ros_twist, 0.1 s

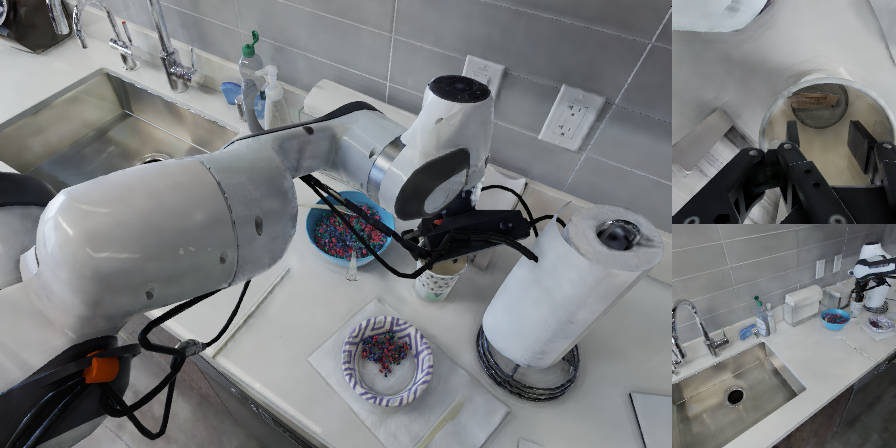R 737 -356 100, 7 -11 -99, -75 65 -13, 42. Camera 290 -451 724, 51 36 -78, 58 -81 0

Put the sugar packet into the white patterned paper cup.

twist: {linear: {x: 0.000, y: 0.000, z: 0.078}, angular: {x: 0.00, y: 0.00, z: 0.00}}
gripper: {position: 0.042}
